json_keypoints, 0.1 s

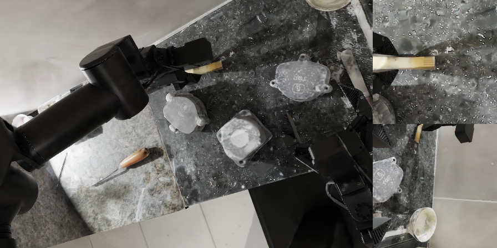R 279 -216 165, 83 14 -54, 16 -99 -2, 103. L 450 51 35, 0 0 -100, -99 15 0, 21. Camera 246 -295 851, 9 45 -89, -31 -83 -46
{"right": {"points": [180.0, -233.4, 230.0, 269.4, -155.7, 165.6, 288.9, -277.2, 163.6]}, "left": {"points": [449.9, 51.0, 155.0, 429.2, 54.1, 35.1, 469.9, 48.1, 34.9]}}

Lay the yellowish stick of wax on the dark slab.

{"left": {"points": [448.3, 51.5, 142.9, 433.1, 54.0, 23.0, 462.1, 49.8, 22.8]}}
